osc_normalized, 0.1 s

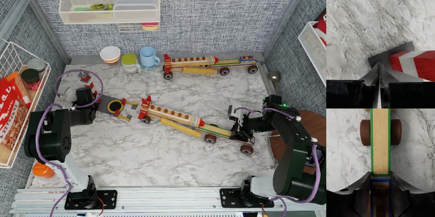R 245 -277 82, 23 67 -70, 94 -33 -1, 32. L 437 381 25, 68 43 -59, 71 -58 40, 0. Camera -117 3 859, 54 1 -84, -1 -100 -2

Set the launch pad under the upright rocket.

[0.015, 0.046, -0.001, 0.001, -0.003, -0.002, 1.00, 0.000, -0.003, 0.000, 0.000, 0.000, 0.000, 1.00]
